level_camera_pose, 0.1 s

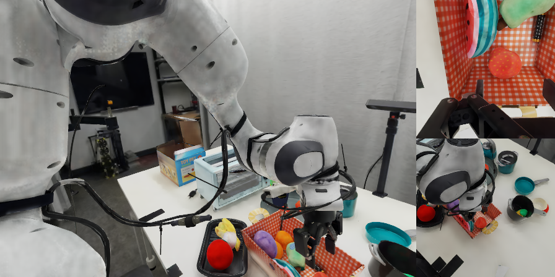R 228 441 393, 4 99 -11, 89 1 46, 71. Camera 570, -3 28 96, 99 10 0
R557610348504599489589501546071

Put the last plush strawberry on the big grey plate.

R558622348504599490589501546071
